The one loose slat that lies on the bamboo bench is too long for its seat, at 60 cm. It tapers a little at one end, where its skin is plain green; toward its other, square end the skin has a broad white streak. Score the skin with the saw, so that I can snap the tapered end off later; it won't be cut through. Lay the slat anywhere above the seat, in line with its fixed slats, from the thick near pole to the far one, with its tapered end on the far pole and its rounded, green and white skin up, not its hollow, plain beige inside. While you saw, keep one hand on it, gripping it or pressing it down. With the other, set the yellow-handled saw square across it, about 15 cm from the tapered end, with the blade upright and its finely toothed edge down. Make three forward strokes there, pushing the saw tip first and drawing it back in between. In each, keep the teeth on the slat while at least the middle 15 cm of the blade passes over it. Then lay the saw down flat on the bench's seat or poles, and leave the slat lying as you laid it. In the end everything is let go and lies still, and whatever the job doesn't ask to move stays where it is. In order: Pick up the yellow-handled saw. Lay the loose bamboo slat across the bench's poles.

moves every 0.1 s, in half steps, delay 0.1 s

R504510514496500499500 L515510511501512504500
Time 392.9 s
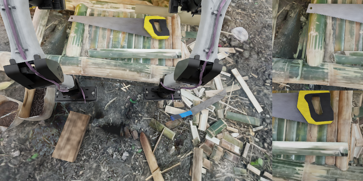C573 R568629378496589546600502505095 L431628372500588548600497505094

R507520530495498496500 L531520525502524507500
R509540554487496495494 L563542538499542510500
R512554572485494493494 L588556545495554513500
R512564589484492492493 L610572548493566515500
R512568595484490492500 L622584550490570516500
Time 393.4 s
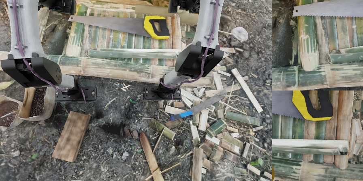C573 R570638384497593536600502505089 L442634377507589545599501484094

R510570596484490492494 L629592544490572516494
R508574596484490492500 L633592539490572516494
R506578589482488492495 L635592527493572515495
R505580584482488492500 L635592520493572515500
R505586578481488494495 L635596508493572515500
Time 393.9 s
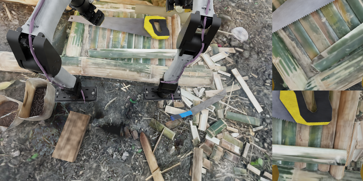C573 R572657402498598518600500510080 L470653384518594530579504439088

R503590573479490493500 L634596503491570514500
R503596566477488492495 L633598493491570514500
R501598559475488494500 L632600486491570514500
R498602548472488495494 L632596479492570512495
R498604542472490495500 L632590477492570510495
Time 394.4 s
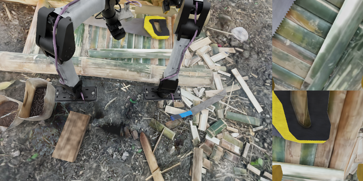C573 R573677417501600504599499515073 L498675382519598512542503409087

R495598534476490496500 L622584478496562507500
R494590530478492497500 L611582479496556505500
R492572525484492499500 L583576480494542504500
R491558520490494499500 L564568486495530503500
R492540506492496499500 L535552489495516503500
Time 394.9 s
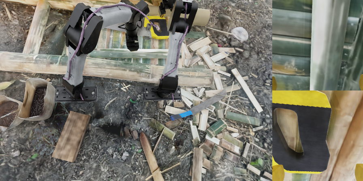C573 R574697427503600494598499519070 L520693378515599502507501400083

R491526501494496500500 L517538489495508503500
R492514499496496501500 L510520491496504501500
R492510497496496501500 L506512489496504501500
R492508493494496500500 L502512488493504502500
R492508493494496500500 L499512485493504502500
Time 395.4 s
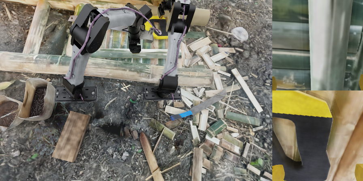C573 R573700429503600493598499519070 L523698378515599502504501400083

R492508491494496500500 L499512485492504504500
R493510489494496500500 L499512485492504504500
R493510489494498500500 L499512485492502504500
R496508492494498500500 L499508485493502502500
R498508493 L499500489
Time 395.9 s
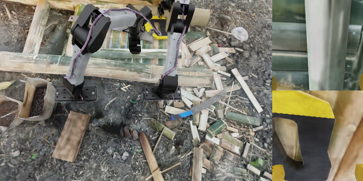C573 R572700428503600492598499521070 L523700378514599500502500400083

R501504496 L500498494
R501496498
R501490503
R501492504
R501492504
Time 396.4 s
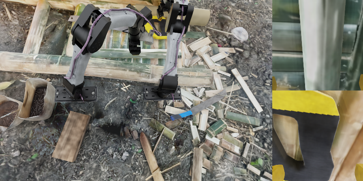C573 R572702427503599489598500521070 L523700376514599498502498400083

R501492504
R501492503
R501492503
R501492503
R501492503
R501492503
R501508515508500501500 L511514506506500496500
R500522525515500501500 L521532507509500492500
R501544522512498502500 L525564502508502494500
R500554519512498502500 L519592494
R501554515510498501500 L510596491499500502500
R502548507506500500500 L503588492
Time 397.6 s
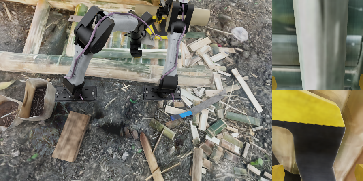C573 R572711427503599489598499522070 L526708375516599500499500400083

R501532509506500500500 L498558499499496502489
R502522507 L498538499499496502489
R501514504504500501487 L496524499499496502494
R500510500501500503487 L496518499
R500508500499500502493 L496514499
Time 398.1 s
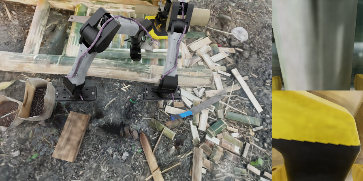C573 R572717426503599490598499522060 L526716374514599498499498400073

R501508498 L496514499
R501508498 L496514499
R501508498 L496514499
R501508498 L494512498
R501508498 L494508498
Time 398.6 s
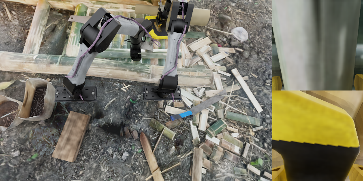C573 R572717426503600491598499522057 L526717374515599498500498400073

R501508498 L494506498
R501508498 L496502499
R501508498
R499508497
R498506499
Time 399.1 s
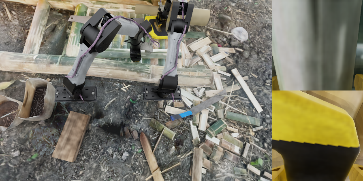C573 R572717426503600491597499522057 L526718374514599498501498400073

R498506499
R498506499
R499510497 L499500502502502501493
R499512497 L499500502502500501493
R499512497500500500460 L499500502500500500460
R499512497498500499460 L502498501500502500460
R499512496498500499460 L501498498500502500460
R502512494498502499460 L501498498500502500460
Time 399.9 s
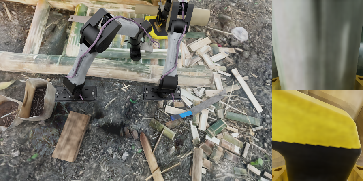C573 R572718427502600491597500522054 L525718374514599499501499400061

R502512494498502499460 L500498500500500500460
R497496497502500507490 L497490495497502501490
R492480499504498512490 L494482492
R490452505514498520490 L492464493497508503490
R487424513523498525490 L488448492497514503490
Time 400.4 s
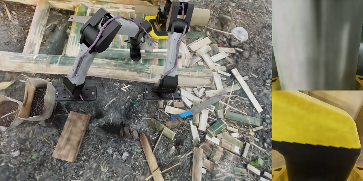C573 R572718427502600492597500523054 L525718374514599499501499400062

R490394522538500530490 L482438496497528501490
R495364532549502531490 L478430503499540497490
R504340546563502526490 L472432514500554494490
R506324563575502521490 L470434526503560491490
R509326566582504515490 L469438536505562487490
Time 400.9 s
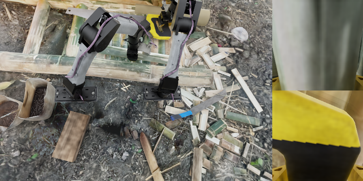C573 R574711424492600504598507521054 L521717372509599493483494402062

R512334565582504513490 L469440536505566485490
R517344561582504509490 L466444526504570489490
R524346561582504507490 L462448519501572490490
R529342563585504504490 L461450521501570490490
R535336565590504503490 L461450527501566490490
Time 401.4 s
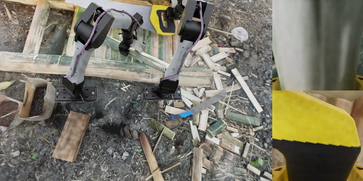C573 R578697425491593535598502518054 L513715377509599488450494414062

R539328564593502500490 L463452534504558489490
R542324563594502498490 L468456538504554489490
R545320560597500495490 L476470534504542489490
R548316557599500494490 L481480532503532491490
R554312552601498490490 L488494521503518492490
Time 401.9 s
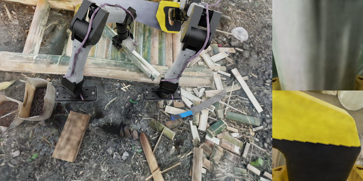C573 R587689425496579561599496511054 L506713382508599486425497434062

R559306550602498486490 L494504517502508494490
R563302545604498480490 L500506513
R563298538607496477490 L501506511499500496490
R563306532605494470490 L500504506
R562312528605494466490 L499504504
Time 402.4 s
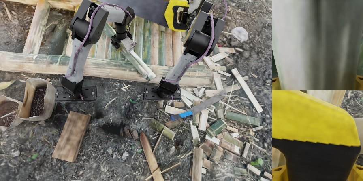C573 R599683424504556583599489503054 L504715383507599487422498438062

R555336525597494463490 L499502504497500495525
R547364522586494464490 L499502504497500495525
R534408518565494471490 L499502504497500495523
R527436513549494479490 L497502501
R518418515544494483490 L489484496492496499500
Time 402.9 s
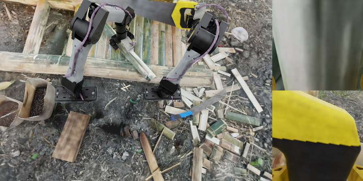C573 R610682423510532594598479497054 L505715383508599487421498439085

R511396518544494483490 L480464489489494502500
R507380522544494483490 L479436493490476509500
R504376525544494483490 L483412501495460513500
R505382523539494484490 L494408506504420520500
R506386521539494486490 L497412509512388527500
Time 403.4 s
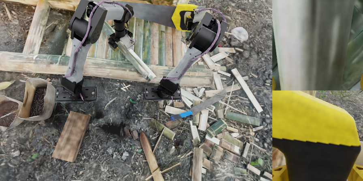C573 R611685423510529595597477497054 L502710383506598483429493430085

R506392519536496487490 L499428502519362532500
R509398518534498488490 L504442495522350535500
R509408516529500489490 L508452490525344532500
R511424512525502489490 L506454489530342529500
R508450507516502491490 L503454492537340523500
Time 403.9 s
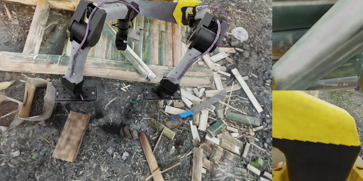C573 R611675425508519598597475497054 L504703383497600493501493400085

R506482502508502496490 L502452494542340519500
R504502499 L503452497549340512500
R503510499 L502456494552342507500
R503512499 L502460494556342502500
R503512499 L503462499560344497500
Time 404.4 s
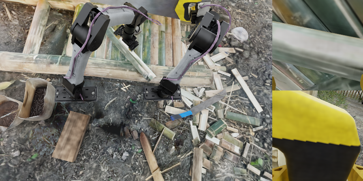C573 R611669426508512599596472495054 L506700380486599505579514440085

R503512499 L507460504567346489500
R503512499 L508460507571348484500
R503512499 L510460508573356478500
R503512499 L514462509572364474500
R503510499 L509472511563394477500
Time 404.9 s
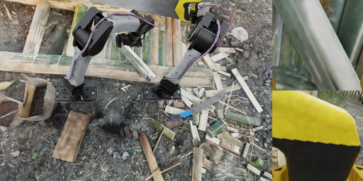C573 R611669426508512599596472495054 L508699376478595520595517527085

R503510499 L506482515551422481500
R500510500 L494490517535454491500
R500510500 L488494517524478498500
R500510500 L489490515516492501500
R498510499 L489486513514496503500
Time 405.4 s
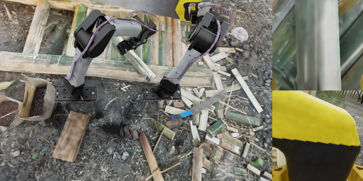C573 R612669426509512599596472494054 L509701375476593528579503561085

R498510499 L493480515514496503500
R498510499 L494480513514498503500
R498508499 L492480512513498505500
R498506499 L492480512511498504500
R498504499 L492480512509498503500
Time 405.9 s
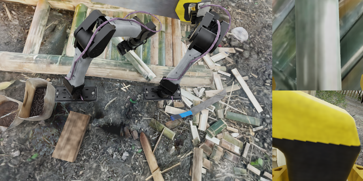C573 R612670426509512599596472495054 L509701375475592529579502562085

R498504499 L496482507508498501500
R498504499 L498484506
L499490502
hold
hold
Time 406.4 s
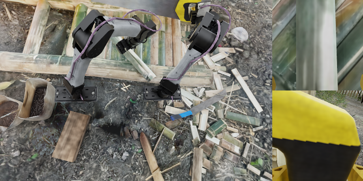C573 R612670426509512599596472495054 L508699377474591533578499563085

hold
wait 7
L502516511501504496500
L505530523504506493500
L497558535504506493500
L493576546504506493500
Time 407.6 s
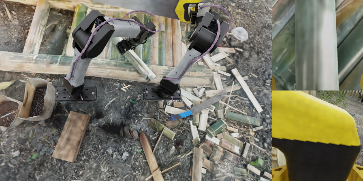C573 R612671426509513599596472495054 L508701377475591534579498562085

L482586547501502496500
L476592538498502499500
L480574523495502503500
L485556512495500503500
L495536509497502501460
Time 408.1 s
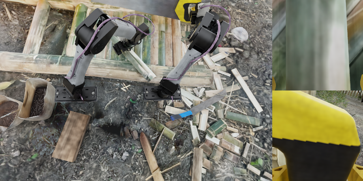C573 R612671426509513599596472495054 L503713382475591534578499562085

L498526506498502499460
L496522505498500499460
L495522503497500501460
L495522503497500501460
L497522503497500501460
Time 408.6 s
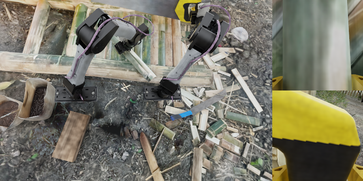C573 R612671426509513599596472495054 L503714383475591534579499562062

L494508504496506501490
L492492504495510503490
L493478508497524501490
L491464514499536502490
L488454517504554501490
L493446521510564497490
L499446523515574492490
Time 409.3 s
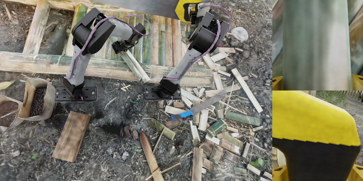C573 R612671426509513599596472495054 L498713381476591534586504550062

L502448526520576492490
L499452527520574490490
L496454530523572489490
L497460533523560487490
L501462534523550487490
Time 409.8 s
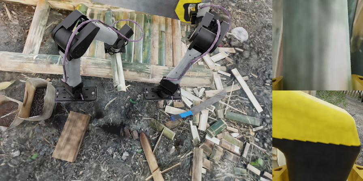C573 R612671426509513599596472495054 L489711377491592539599505511062

L507468536522532486490
L510472533519520487490
L520470534517514487490
L526468534515510486490
L528468535515508486490
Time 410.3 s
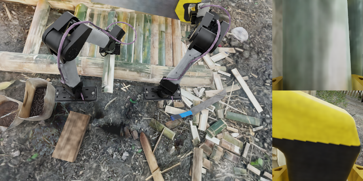C573 R612671426509513599596472495054 L484712376496591541600505497062

L527468532515506486490
L527468532515506486490
L527468532515506486490
L523470531515504488490
L518474527514500490490
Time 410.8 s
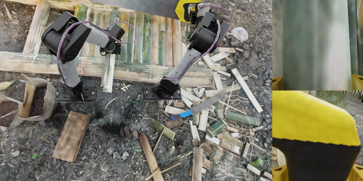C573 R612671426509513599596472495054 L486711377500591542600503493062

L512482521511498493490
L506490515508498496490
L503494510
L501496504
hold
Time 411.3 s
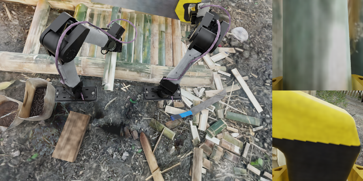C573 R612671426509513599596472495054 L488708380504589546600499493062

hold
L501498511
L502500520500500500490
L504500533
L504504544
L505514535
L504524520495502503490
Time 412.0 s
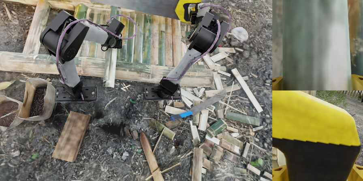C573 R612671426509513599596472495054 L488706386504587549600498495062

L503530505495504503490
L504528501495504503490
L506526502
L506528502
L504528499
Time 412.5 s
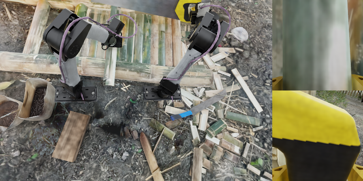C573 R612671426509513599596472495054 L488708387503587549600499495062

L504528499
L503528499
L503530497
L500530494493502502490
L499530491493502502490
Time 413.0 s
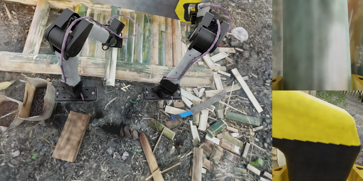C573 R612671426509513599596472495054 L488709388504587549600499495062

L499528491493502502490
L499526491493502502490
L499526491493502502490
L499526491493502502490
L499526491493502502490
L499524491493502502490
L498518493
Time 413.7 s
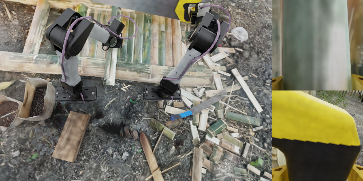C573 R612671426509513599596472495054 L488711388504587549600498495062

L498516493
L498514493
L498514493
L498514493
L498514493
L498516493
L498514493
L498516493
L498516493
L498514493
R500502500508498484490 L498514493
R502504501516498465490 L498516493
R500522500515498463490 L498516493
R501530498512498464490 L498514493
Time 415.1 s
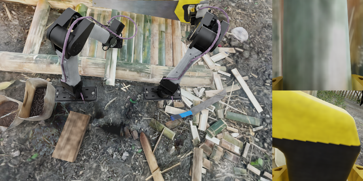C573 R612673426509511599594466495054 L488711388504587549600498495062

R503520497510500472490 L498514493
R507504498512502479490 L498514493
R484488499511506480490 L498514493
R462486500508510482490 L498516493
R423488501506514481490 L498516493
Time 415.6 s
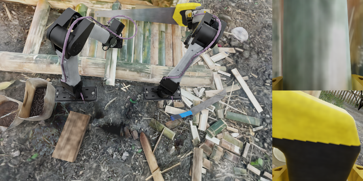C573 R611680425510509599592462494054 L488711388504587549600498495062

R390482507506514481490 L498514493
R359474511507512479490 L498514493
R349466510508510477490 L498516493
R347466509506508475490 L498514493
R346478505505508479490 L498514493
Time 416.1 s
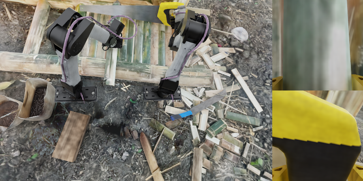C573 R585682427514509599592463491054 L488711388504587549600498495062

R351492502500506481490 L498514493
R356502500498504482490 L498516493
R369506500496496488490 L498514493
R378510505497490490490 L498514493
R456510504496482501490 L498514493
